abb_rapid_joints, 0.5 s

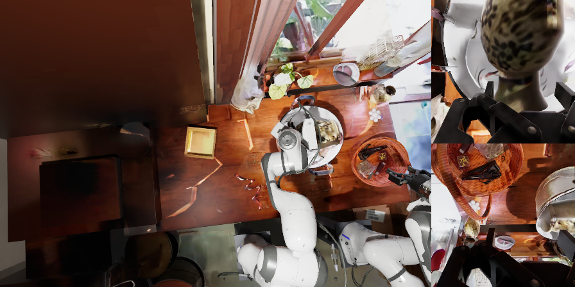R joints -3 -63 -8 -161 -2 126 -8, 346 -333 225, 47 3 -88, 1 100 4, 89. L joints -44 4 25 -125 -31 140 -88, 552 38 74, 13 -36 -92, -99 -3 -13, 89. Camera 398 443 1401, 13 -2 -99, -12 -99 0
T_ROB_R: MoveAbsJ [-3.4,-63.3,-8.1,-161.2,-1.8,125.9,-8.3], vmax, fine, tool0;
T_ROB_R: g_MoveTo 88.8;
T_ROB_L: MoveAbsJ [-43.8,4.5,25.0,-125.2,-30.8,139.8,-88.5], vmax, fine, tool0;
T_ROB_L: g_MoveTo 88.7;

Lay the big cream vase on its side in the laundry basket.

T_ROB_L: MoveAbsJ [-43.8,-4.8,24.1,-117.0,-20.4,127.6,-101.9], vmax, fine, tool0;
T_ROB_L: g_MoveTo 88.8;
